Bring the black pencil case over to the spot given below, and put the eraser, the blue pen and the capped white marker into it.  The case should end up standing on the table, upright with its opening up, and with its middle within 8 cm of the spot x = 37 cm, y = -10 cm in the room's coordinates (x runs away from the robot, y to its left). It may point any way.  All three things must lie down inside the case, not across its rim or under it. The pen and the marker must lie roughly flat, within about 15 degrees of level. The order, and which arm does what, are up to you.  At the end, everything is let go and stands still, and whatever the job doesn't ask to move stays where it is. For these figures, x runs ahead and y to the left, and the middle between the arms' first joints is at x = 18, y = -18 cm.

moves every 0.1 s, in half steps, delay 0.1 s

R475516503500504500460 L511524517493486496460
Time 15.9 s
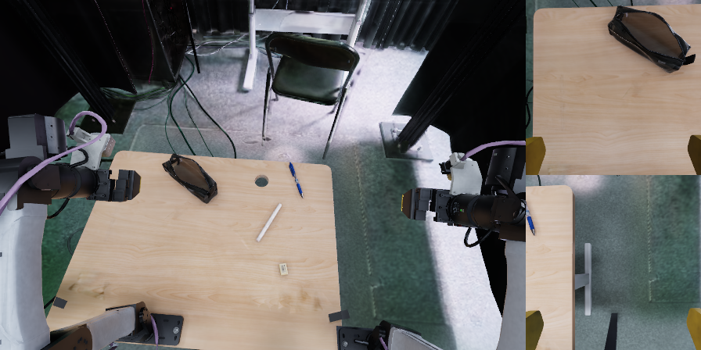C560 R596635310501587549600502493094 L421637324504588548600500492095

R450534506500508500460 L520546533485472495460
R413556507500514500468 L537588561473450492461
R398562510502524498488 L543614580465428491481
R389568514507532497494 L545628591464412495490
R389572522509540498500 L540628592467402499500
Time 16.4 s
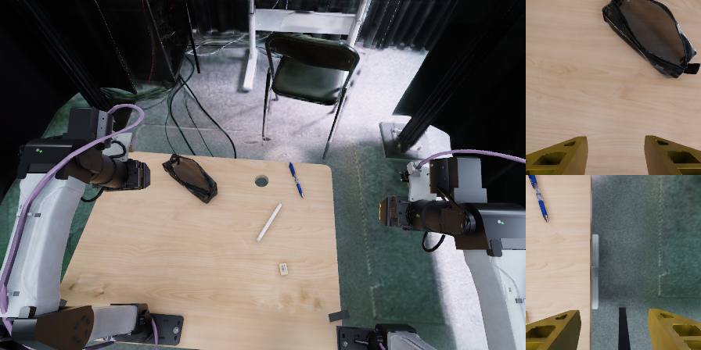C560 R579646310500589545600502495044 L429651333500594533599496512037

R394574527511546498500 L539620590474396505500
R398570530511548498500 L540608594482394510500
R397576534511548498500 L533584578487406514500
R390582530511548498500 L527570559489420516500
R390582528513544498500 L508534522491446513500
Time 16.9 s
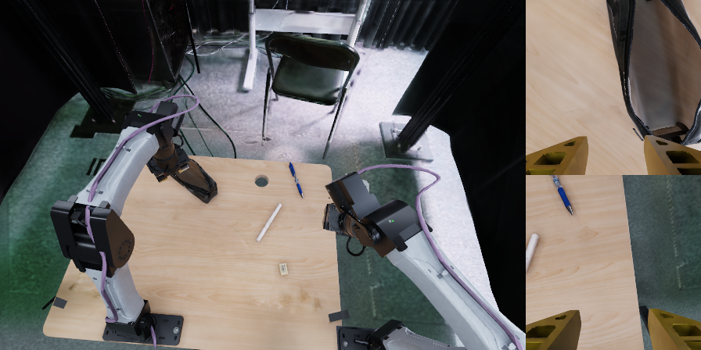C560 R552663313509590543598500480044 L439678353486599510578505562037

R390580526513542498500 L495508495494466511500
R390576526513542498500 L490492480494482509500
R379572530515540499500 L490488480494490509500
R377566532516538499500 L491488482494494507500
R382566527516536499500 L491490482493496507500
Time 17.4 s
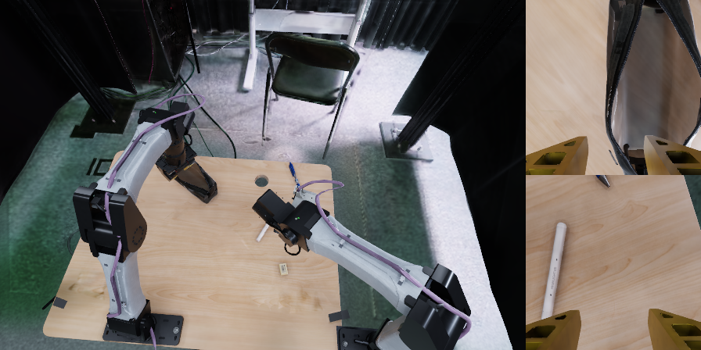C560 R526684316519589541593498463044 L440682356482598506566507575037

R406554521515532497500 L495490485495498505500
R425546515511528496500 L496494489495500503500
R467522510509522494500 L500498492
R497504505506516491500
R518494500504510489500
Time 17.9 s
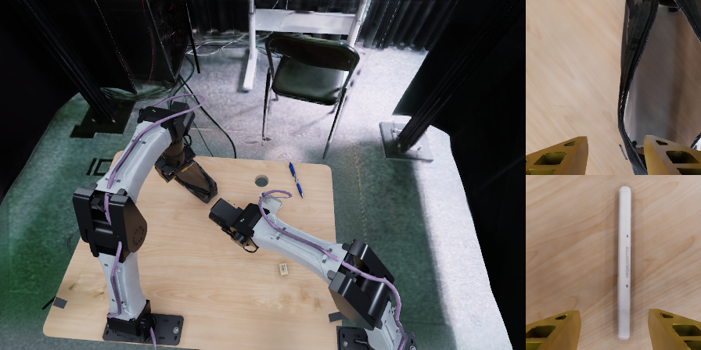C560 R505695319521588542586503450044 L440681354480598503564511576037

R518490502504506489500
R518496500503502486500
R518496500503502486500
R515496499500500488500
R509500498500500492500
